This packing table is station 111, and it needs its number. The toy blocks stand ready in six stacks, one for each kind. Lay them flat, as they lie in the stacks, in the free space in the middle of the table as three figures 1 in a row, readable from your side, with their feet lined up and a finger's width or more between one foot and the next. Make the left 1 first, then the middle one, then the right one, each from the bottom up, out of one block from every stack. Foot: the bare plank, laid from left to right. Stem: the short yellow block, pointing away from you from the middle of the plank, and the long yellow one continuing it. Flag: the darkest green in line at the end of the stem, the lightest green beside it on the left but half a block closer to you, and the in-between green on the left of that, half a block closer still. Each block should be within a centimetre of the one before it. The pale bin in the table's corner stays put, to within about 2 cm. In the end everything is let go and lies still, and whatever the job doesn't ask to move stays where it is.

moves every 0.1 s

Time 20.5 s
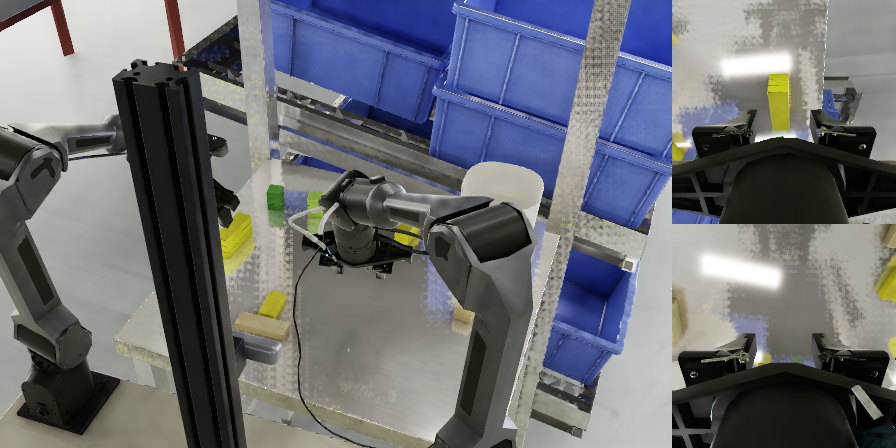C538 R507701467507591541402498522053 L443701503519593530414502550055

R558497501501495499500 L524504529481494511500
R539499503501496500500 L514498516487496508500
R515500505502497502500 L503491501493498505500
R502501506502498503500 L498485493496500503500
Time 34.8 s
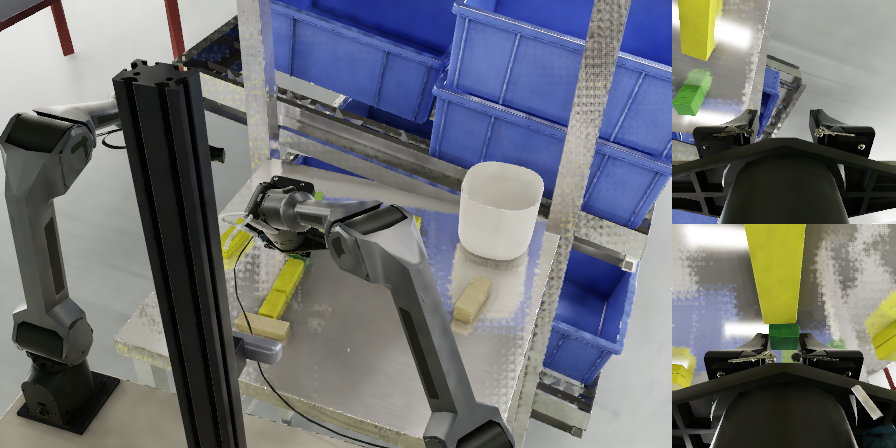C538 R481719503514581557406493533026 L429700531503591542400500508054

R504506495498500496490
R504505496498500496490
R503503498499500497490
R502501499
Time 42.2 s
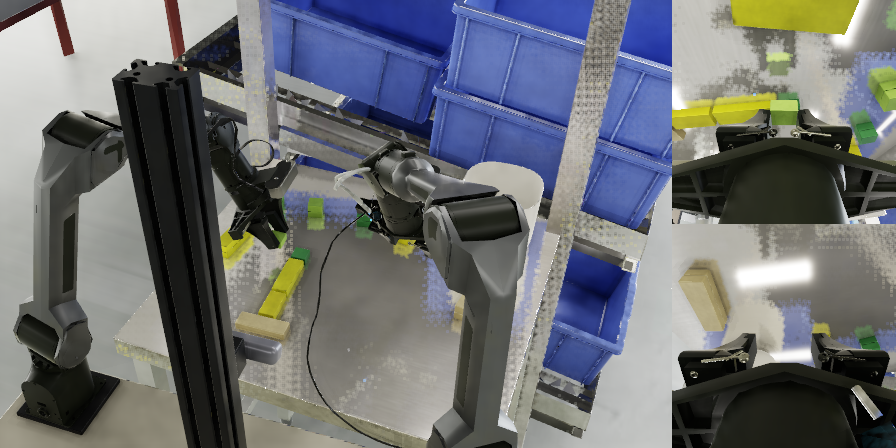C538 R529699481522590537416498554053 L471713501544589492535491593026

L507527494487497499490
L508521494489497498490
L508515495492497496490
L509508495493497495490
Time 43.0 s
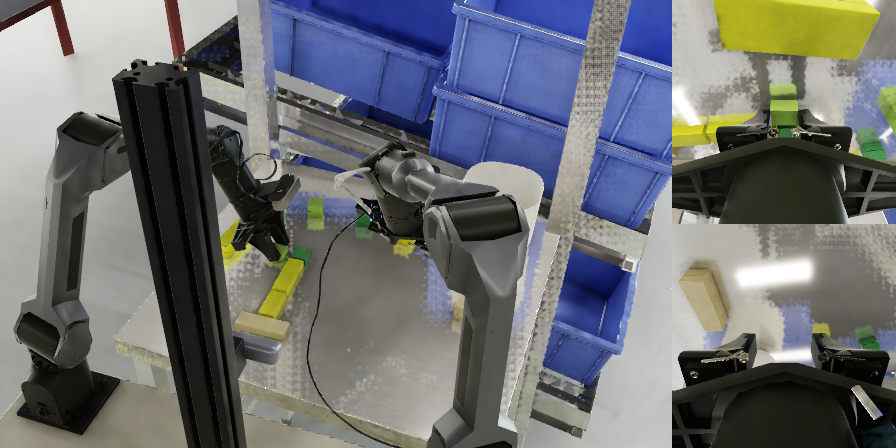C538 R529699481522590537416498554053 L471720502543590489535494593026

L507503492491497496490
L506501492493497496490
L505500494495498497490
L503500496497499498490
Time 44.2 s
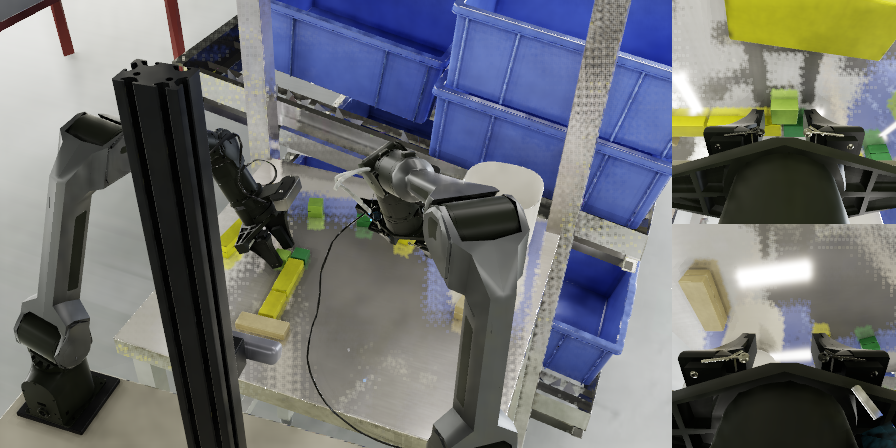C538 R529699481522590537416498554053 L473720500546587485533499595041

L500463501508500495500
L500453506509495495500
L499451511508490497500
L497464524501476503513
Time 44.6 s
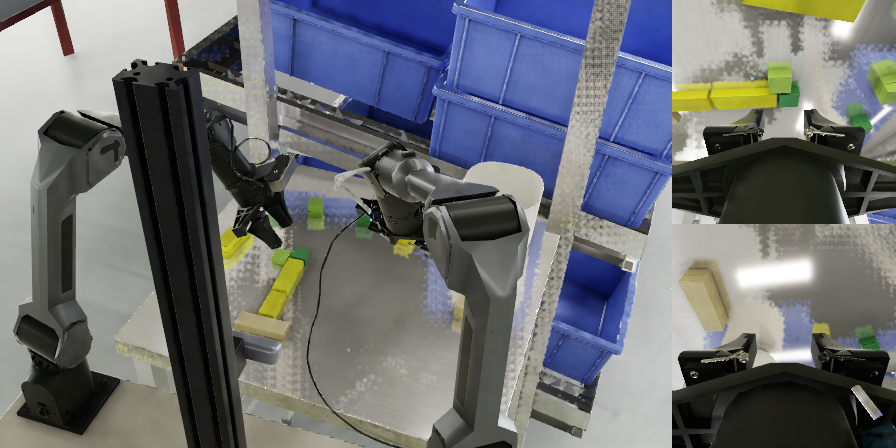C538 R529699481522590537416498554053 L473708501550586493527492596045

L495473537495464508513
L494483546492454510506
L494492549491450511500
L493499549492448510500
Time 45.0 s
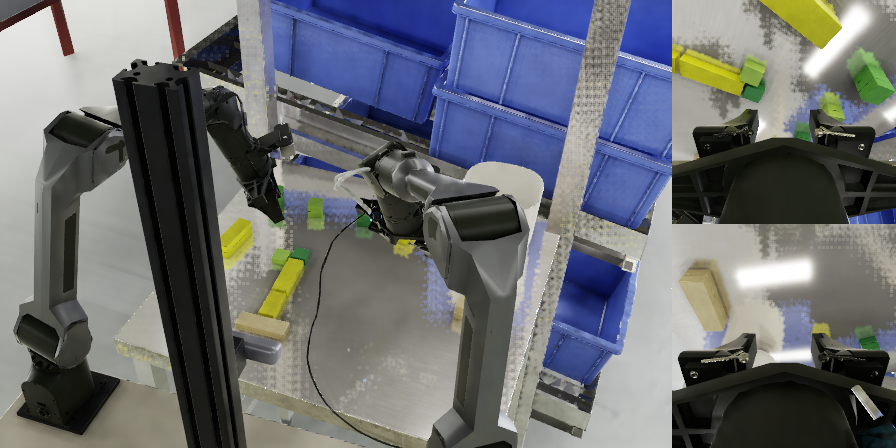C538 R529699481522590537416498554053 L471703512541591503486502599054

L495499549495447509500
L496497549499445506500
L496496551502444505500
L495495552506444502500
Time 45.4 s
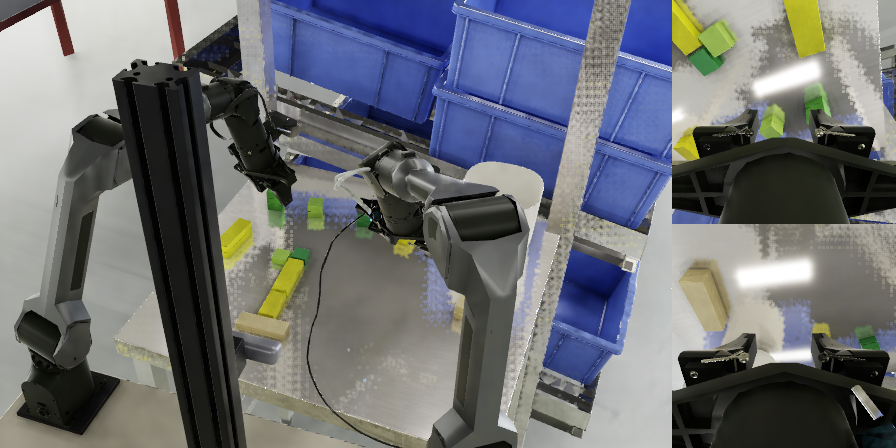C538 R529699481522590537416498554053 L469706525523596514432506573054

L495494553508443501500
L496492544510455499500
L498489535511468499500
L499486524511484500500
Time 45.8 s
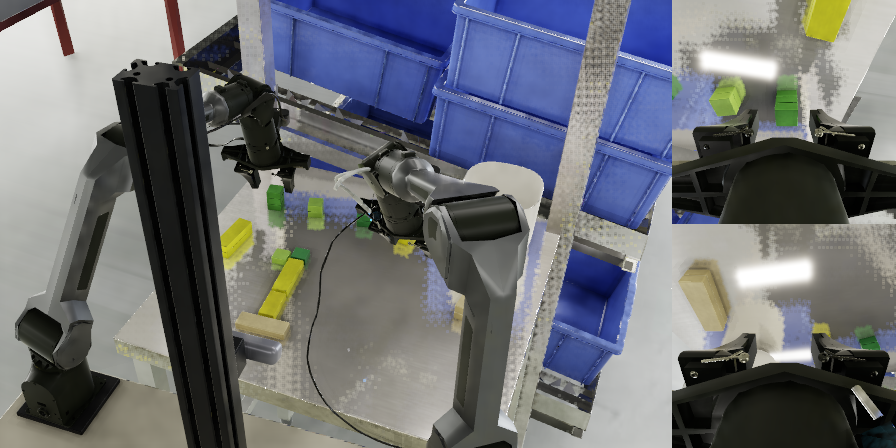C538 R529699481522590537416498554053 L467709537509597525403502524054

L501484518510493500500
L502483515510499500500
L502483514510501500500
L502483514510501501500
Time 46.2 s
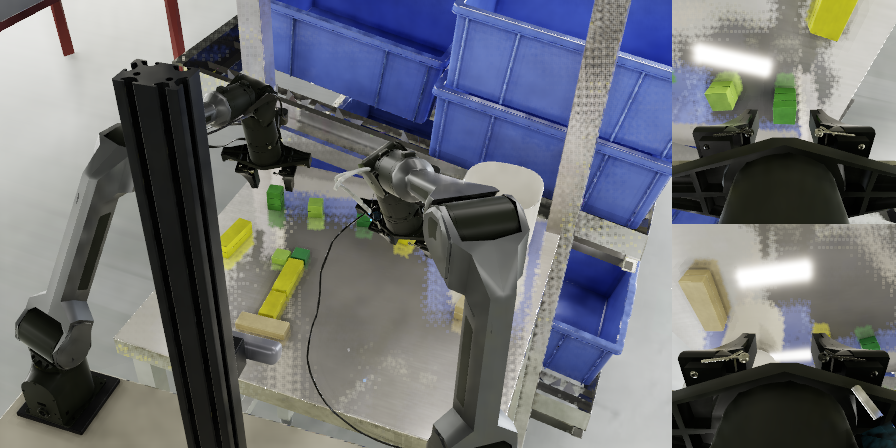C538 R529699481522590537416498554053 L467709537507596526402502520054

L502484513510501501500
L502485512509501500500
L501488509506501499500
L501490506504500499500
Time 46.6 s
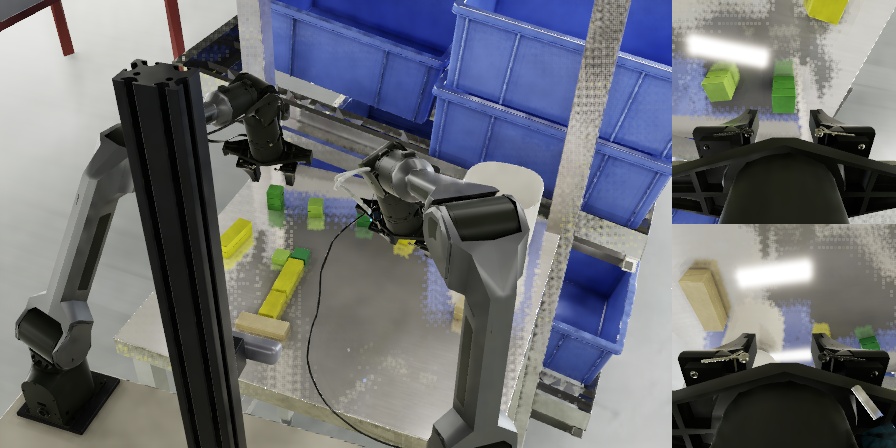C538 R529699481522590537416498554053 L468707540507595531402500521054

L500492503
L500496502
L500498501
hold
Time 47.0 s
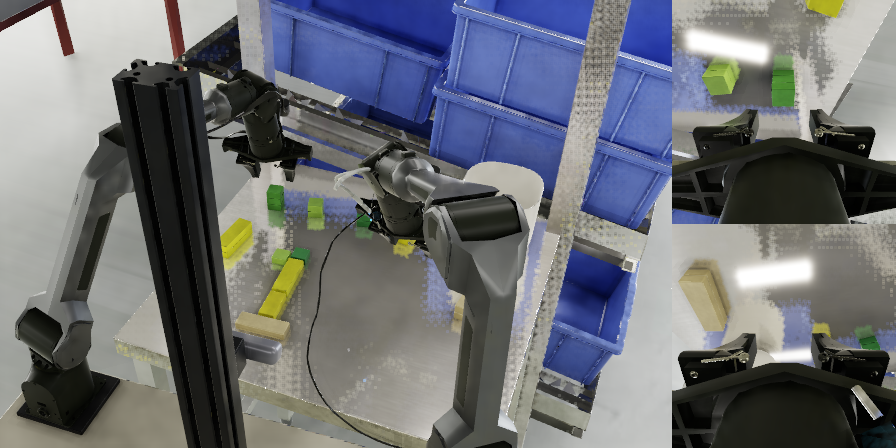C538 R529699481522590537416498554053 L468705541507594533402500521054

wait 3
R506502497497499501500 L500511500
R512504495495499501500 L501521500
R530510488490499503500 L500528500
R544516481485500505500 L499532499
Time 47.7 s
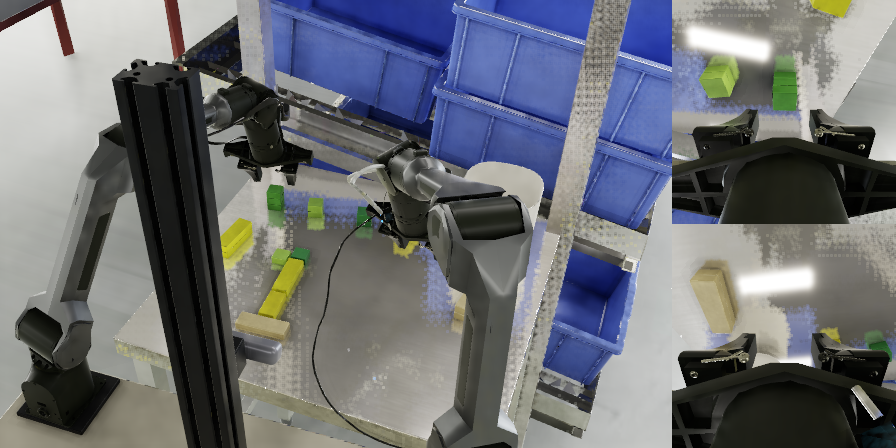C538 R535701480519593531416499554053 L468709541508593535402501521054

R553521476483500508500 L499525498
R554523472483500510500 L499519498
R540520477487500510500 L498513498
R526518482490499509500 L499510497
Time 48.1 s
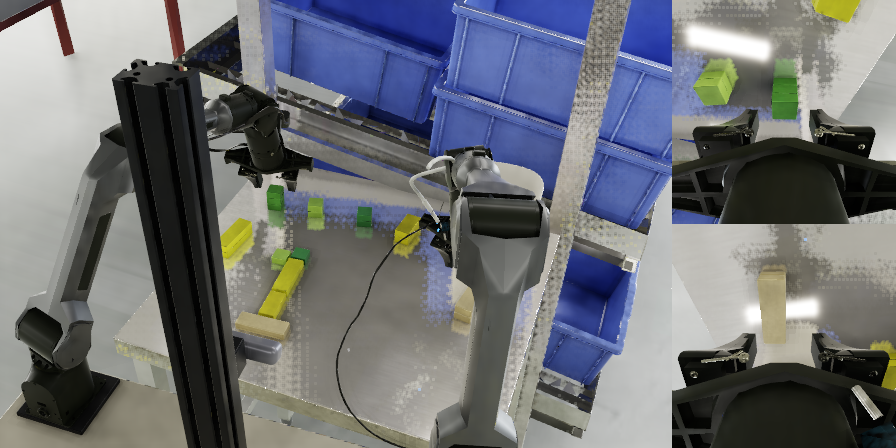C538 R551706474512598518417500555053 L468711542508593535402501521054

R510512488493499506500 L498510497
R500508492495500504500 L498510497
R496505494497501503500 L499509497
R495503495498501503500 L499507498
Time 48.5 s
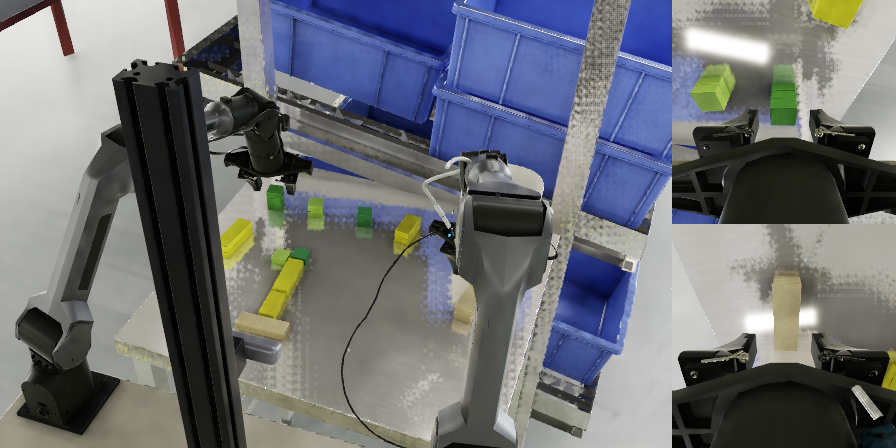C538 R555709472508599514416499554053 L468713541507594534402500521054

R494503496498501503500 L500503499499500500462
R494502496 L500501500500500500462
R496502496 L500500500500500500476
R497502497 L500500500500500500490
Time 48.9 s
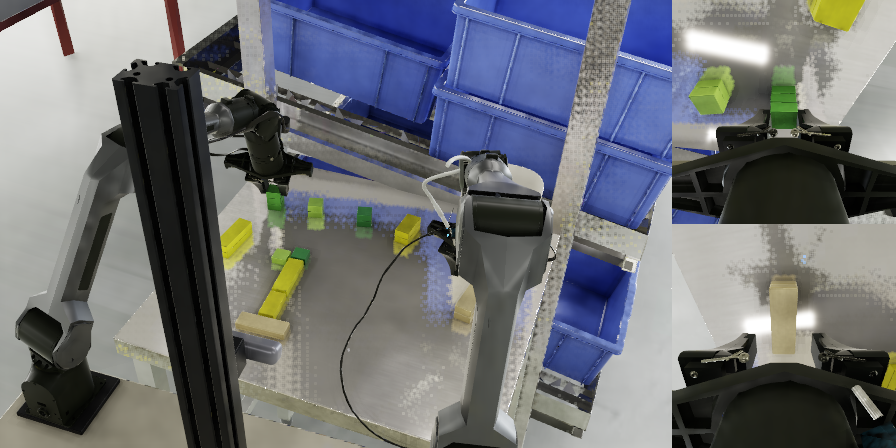C538 R554709471506599513416498555053 L468714541507594533402500521026

R498502498 L500500500500500500490
R499502499 L500500500500500500490
hold
hold
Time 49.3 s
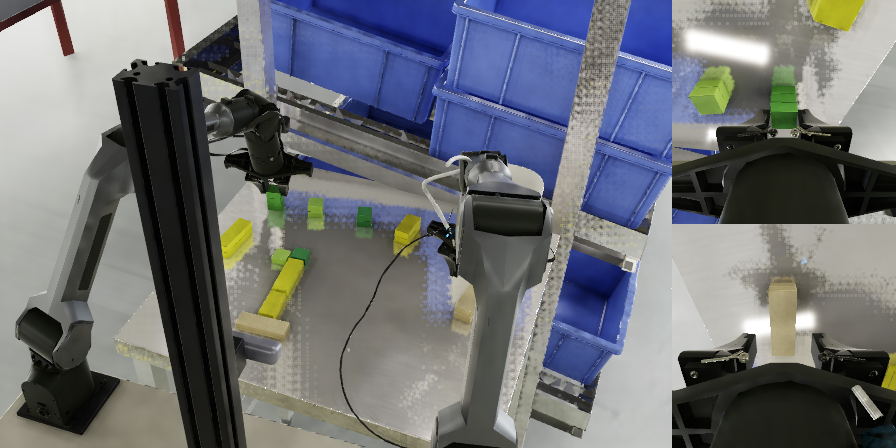C538 R553709471506599512417498555053 L468714541507594533402500521026

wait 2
R500510500501500499500 L500487500502500499490
R501520500 L500474500504500497490
R501525502 L500467495504506498490
R502525504 L500463491505512498490
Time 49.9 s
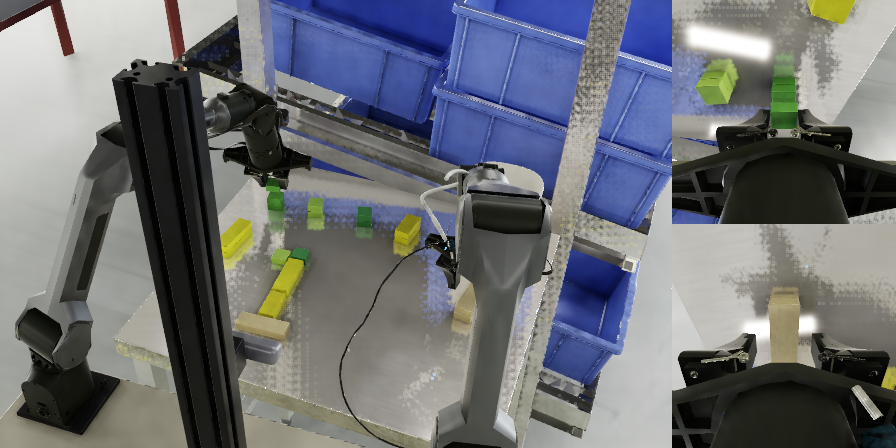C538 R553716469505599511416498555053 L468709540509593536403501523026

R502515505 L498474477502528503490
R502506505 L497486465499541507490
R503500505 L497496459498550508490
R503499504 L498500458498553507490
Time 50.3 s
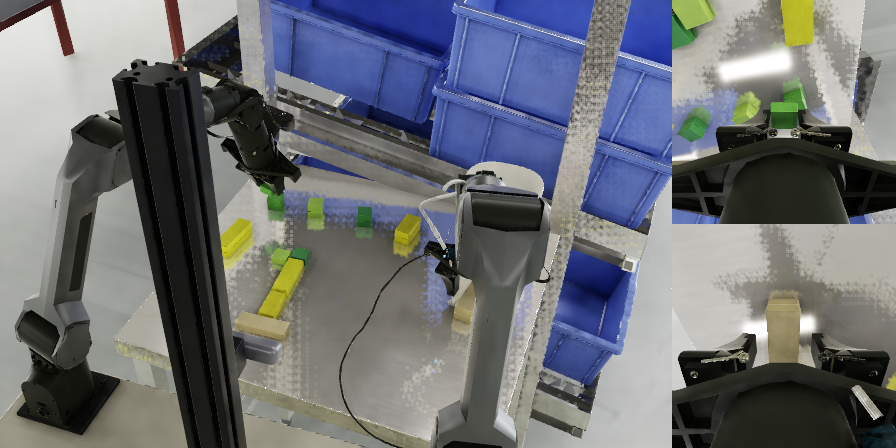C538 R553719470506599511416498555053 L467705529517595528423495564026

R503499504 L498503459499553505490
R502499504 L498504459499553503490
R502499503 L498505458500553500490
R501499502 L499505456501552498490
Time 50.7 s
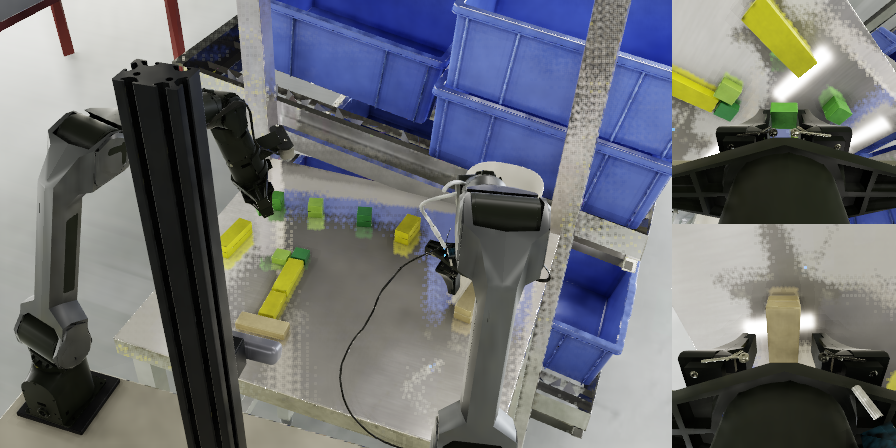C538 R553718470506599513416498555053 L465706517524596515467493594026

R501499501500500500462 L499506455502551495490
R500500501500500500462 L500506455503550493490
R500500501500499500476 L501511465500539493490
R500499501500499500487 L503515474498527495490
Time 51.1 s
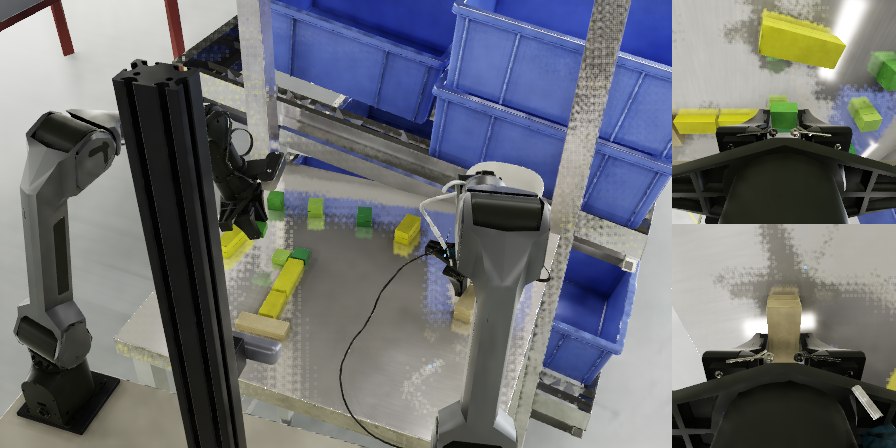C538 R553718470506599513417498555028 L463708503533594502526489596026

R500499501500499500487 L504522485493513497490
R500499501500499500487 L504527490490505500490
L503530493489500501490
L503530493488499501490
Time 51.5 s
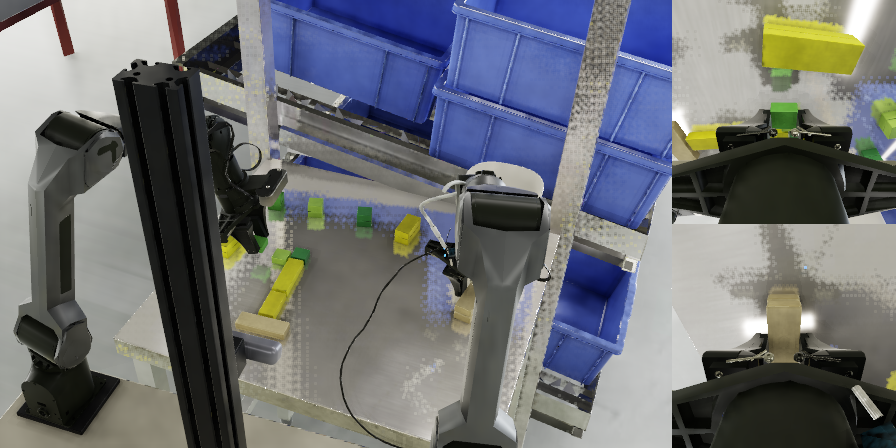C538 R553718471506599513416498554028 L462715501531595495535494594026

L506523494491498499490
L508518494492498498490
L508511494494498497490
L506508493494498498490
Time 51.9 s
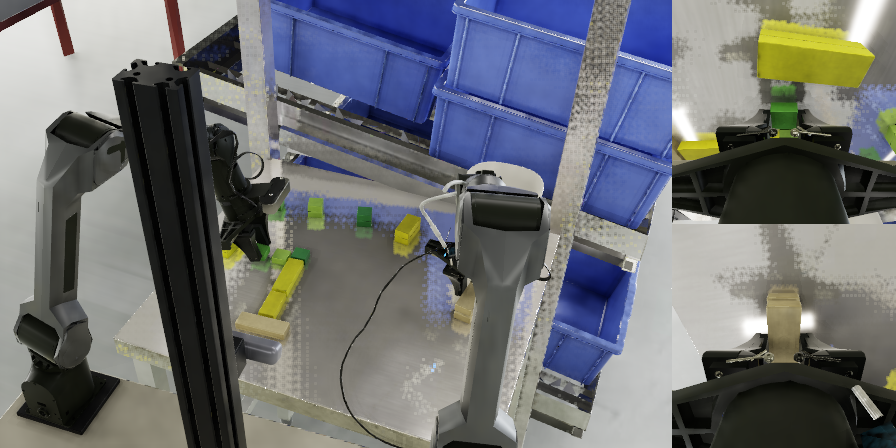C538 R553718471506599513416498554028 L463719502531595494534495594026

L505506492493498498490
L504506491493498498490
L504506491493499498490
L504506491493499498490
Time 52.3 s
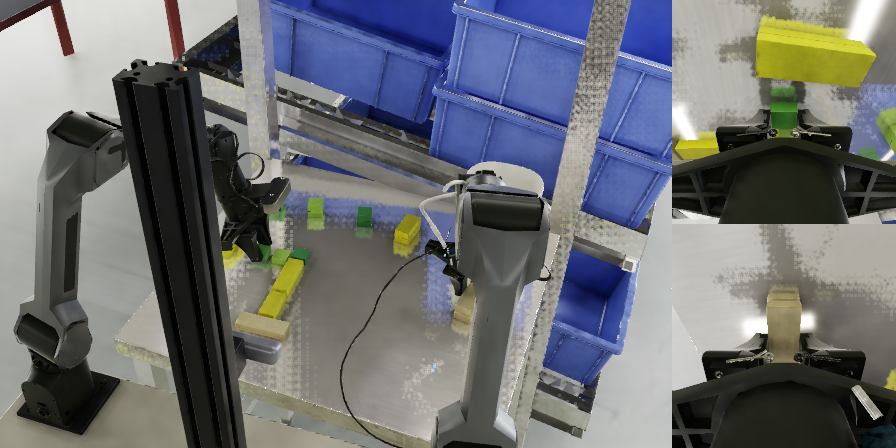C538 R553718471506599513416498554028 L464720501532595493533496594026

L503505492494499499490
L501503495496499499490
L499501496
L499500497
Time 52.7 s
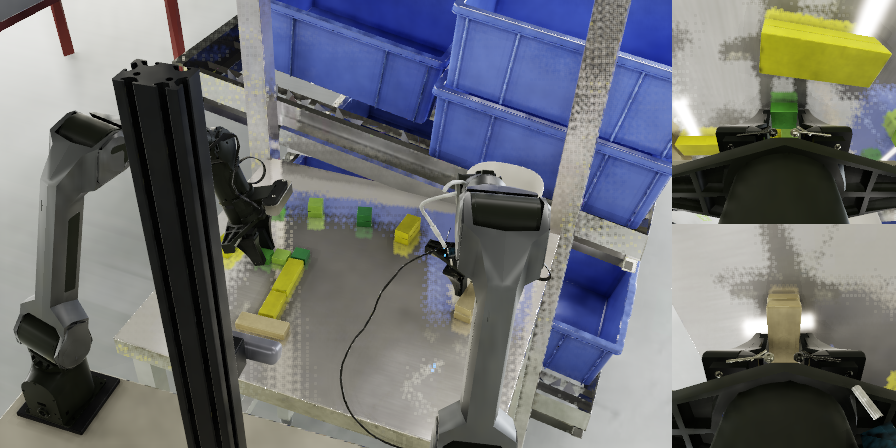C538 R553718471506599513416499554028 L465721500533594490532498595026

L499500498
hold
hold
hold
hold
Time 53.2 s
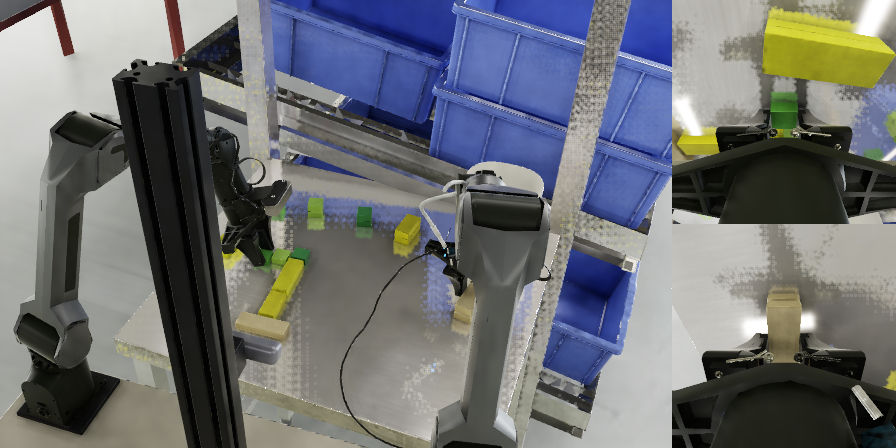C538 R553718471506599513416499554028 L464721500533594489533499595026

R500488500503501500490 L500499500500500500517
R500475500507501500490 L500499500500500500517
R493468498509495499490 L500481500504500498511
R486469494508489499490 L500464501509500495500
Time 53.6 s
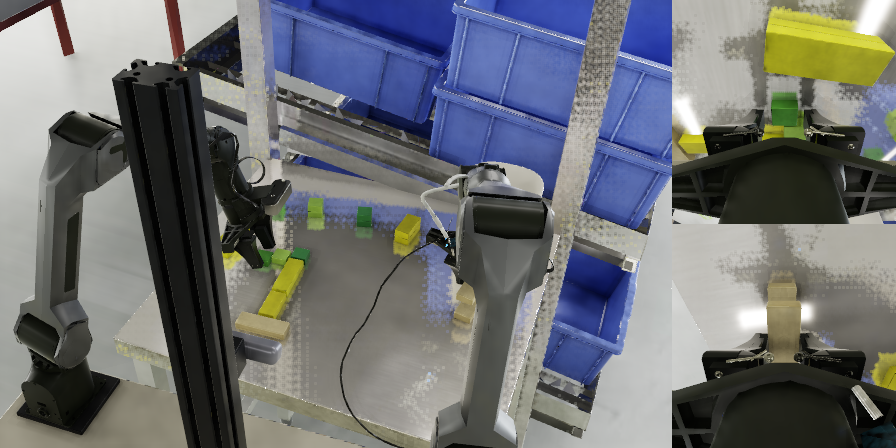C538 R553711471507598520415495553028 L464719500534594491533498594042

R466480486504472498490 L499453502511494494500
R447489481501458497490 L497451504510488495500
R436497478500449496490 L492462507505472499513
R434502477500446496490 L487473510501458501513
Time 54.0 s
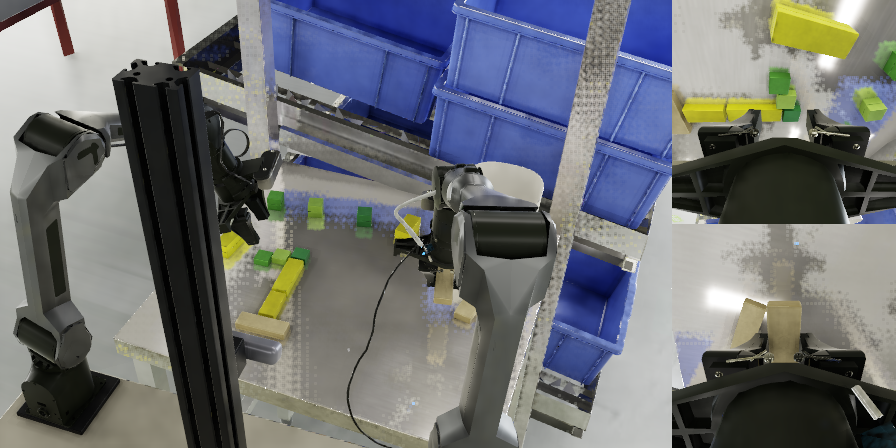C538 R540706466501597523402497518028 L463706500538592502521489597048

R434504477500445496490 L485484512498449501506
R434505478501444496490 L486489514498446500500
R433505479503443497490 L487491516500445497500
R433506478503443497490 L488492517502446495500
